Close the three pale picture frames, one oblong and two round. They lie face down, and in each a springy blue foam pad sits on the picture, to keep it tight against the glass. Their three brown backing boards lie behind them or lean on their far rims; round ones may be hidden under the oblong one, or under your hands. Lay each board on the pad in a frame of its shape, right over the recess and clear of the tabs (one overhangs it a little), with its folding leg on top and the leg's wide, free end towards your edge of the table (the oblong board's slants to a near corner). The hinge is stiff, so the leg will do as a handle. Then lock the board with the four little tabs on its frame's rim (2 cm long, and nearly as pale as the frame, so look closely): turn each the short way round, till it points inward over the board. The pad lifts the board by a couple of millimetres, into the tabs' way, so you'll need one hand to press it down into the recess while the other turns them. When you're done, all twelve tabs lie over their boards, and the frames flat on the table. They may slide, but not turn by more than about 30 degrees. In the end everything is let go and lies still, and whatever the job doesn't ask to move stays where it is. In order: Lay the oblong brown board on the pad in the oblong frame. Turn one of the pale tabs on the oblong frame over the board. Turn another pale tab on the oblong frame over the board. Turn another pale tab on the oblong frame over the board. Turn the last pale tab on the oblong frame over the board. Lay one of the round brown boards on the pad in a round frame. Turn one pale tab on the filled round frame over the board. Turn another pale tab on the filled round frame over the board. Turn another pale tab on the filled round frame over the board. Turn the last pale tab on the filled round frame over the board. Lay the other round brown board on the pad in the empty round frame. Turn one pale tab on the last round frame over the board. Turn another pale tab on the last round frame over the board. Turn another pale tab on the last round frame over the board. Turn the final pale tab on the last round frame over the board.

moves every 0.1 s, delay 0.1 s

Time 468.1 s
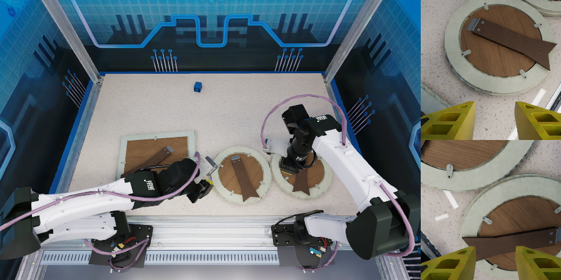C560 R564680330502600506536493593032 L496678316558571539563491423032

R501483496503501500500
R501483497504501500500
R501486497503500500500
R502492497
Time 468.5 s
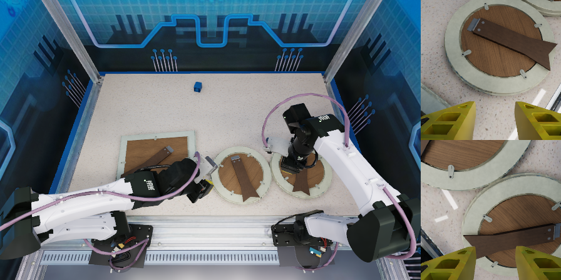C560 R564677330501600509537491593032 L496678316558571539563491423032

R501497498
hold
hold
hold
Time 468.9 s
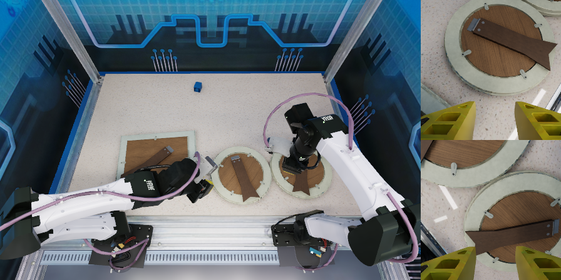C560 R564675329502600509537491593032 L496678316558571539563491423032

hold
hold
hold
hold
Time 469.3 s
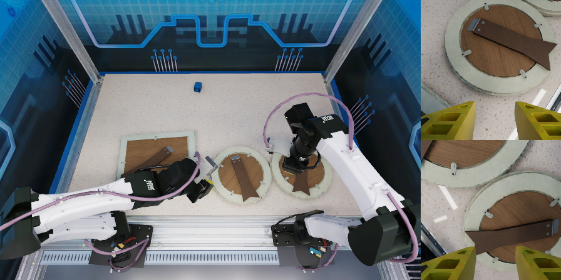C560 R564675329502600509537491593032 L496678316558571539563491423032

hold
hold
hold
hold
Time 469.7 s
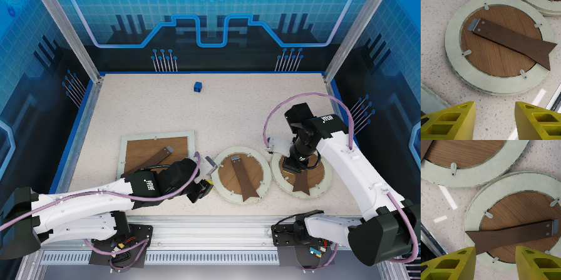C560 R564675329502600509537491593032 L496678316558571539563491423032

hold
hold
hold
hold
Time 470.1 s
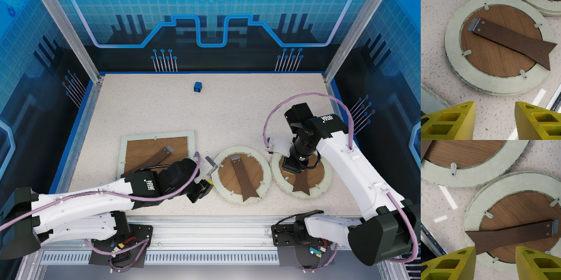C560 R564675329502600509537491593032 L496678316558571539563491423032

done
